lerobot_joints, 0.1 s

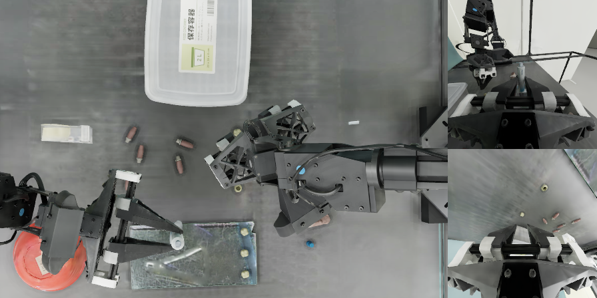R joints -1 11 27 -18 45 -111, 48 -84 62, 21 15 -97, -54 84 1, 23. L joints -12 20 53 1 -72 0, -97 23 136, -22 -98 -1, -98 22 0, 15. Camera 16 12 859, 1 -8 -100, 0 -100 8
{"right_j1.pos": -1.1, "right_j2.pos": 11.2, "right_j3.pos": 26.7, "right_j4.pos": -17.5, "right_j5.pos": 44.7, "right_j6.pos": -111.5, "right_grip.pos": 36, "left_j1.pos": -11.7, "left_j2.pos": 20.4, "left_j3.pos": 52.7, "left_j4.pos": 0.6, "left_j5.pos": -72.5, "left_j6.pos": 0.3, "left_grip.pos": 23}

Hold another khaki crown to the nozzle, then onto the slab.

{"right_j1.pos": -1.2, "right_j2.pos": 11.8, "right_j3.pos": 26.5, "right_j4.pos": -17.9, "right_j5.pos": 44.0, "right_j6.pos": -110.9, "right_grip.pos": 38, "left_j1.pos": -11.7, "left_j2.pos": 20.4, "left_j3.pos": 52.7, "left_j4.pos": 0.6, "left_j5.pos": -72.5, "left_j6.pos": 0.3, "left_grip.pos": 0}
